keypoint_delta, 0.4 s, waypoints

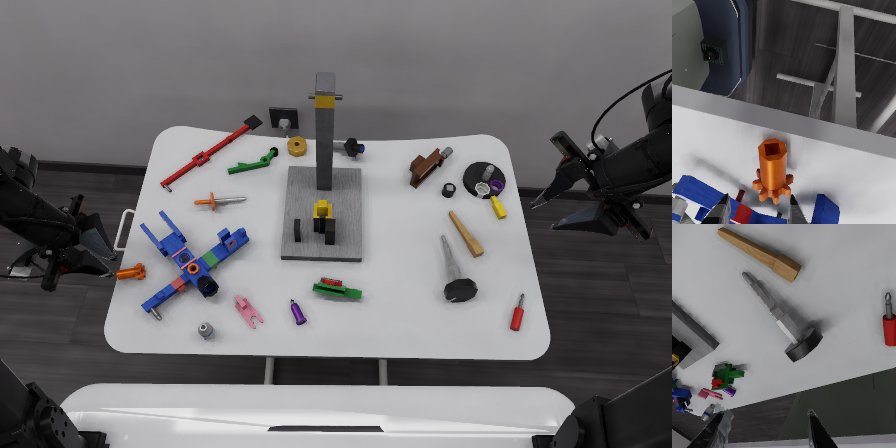R 310 513 303, -44 90 2, 67 34 -66, 38. L -347 652 278, 41 90 -14, -11 20 97, 29. Camera 700, 3 88 48, 100 -3 0

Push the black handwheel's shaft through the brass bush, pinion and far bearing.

R500500500497499503503502497 L502497474492496550496515540
